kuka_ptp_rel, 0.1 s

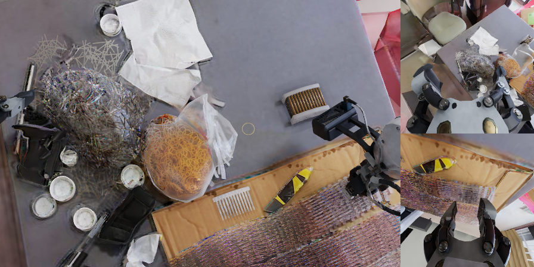R joints 19 -64 -63 -80 30 -10 39, 399 -234 50, -11 13 -98, 64 -75 -17, 48. L joints 87 -75 -111 -119 57 -25 -64, 461 339 247, 80 -23 -56, -28 -96 -1, 120. Camera 186 12 1052, 26 3 -96, 11 -99 0

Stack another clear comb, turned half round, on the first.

R: PTP_REL {A1 -0.71, A2 0.31, A3 0.12, A4 1.11, A5 0.65, A6 0.13, A7 0.34}
R: GRIP(47.5)
